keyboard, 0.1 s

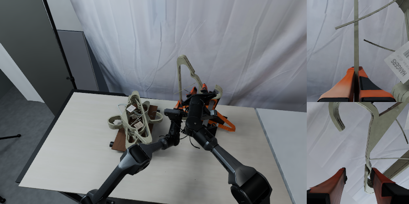R 230 527 547, 31 -1 95, -70 67 23, 45. L 174 708 618, 26 -30 92, 91 -25 -34, 5. Camera 946, 2 75 66, 100 -2 0

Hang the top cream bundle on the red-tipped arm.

R> x1 L> x5
